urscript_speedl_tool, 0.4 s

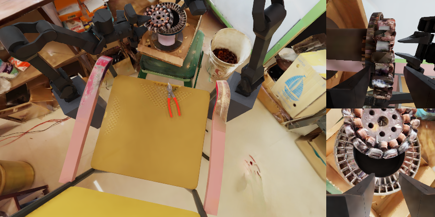R 69 639 592, -44 90 -4, -40 -16 90, 32. L -58 667 532, 89 13 45, 11 -99 6, 44. Camera 903, 0 97 25, 100 0 0

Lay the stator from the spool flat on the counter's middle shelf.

speedl(in_tool([0.000, 0.000, 0.000, 0.00, 0.00, 0.00]), a=5) # right
rq_move(161) # right
speedl(in_tool([0.001, -0.010, -0.003, 0.01, 0.00, 0.00]), a=5) # left
rq_move(255) # left
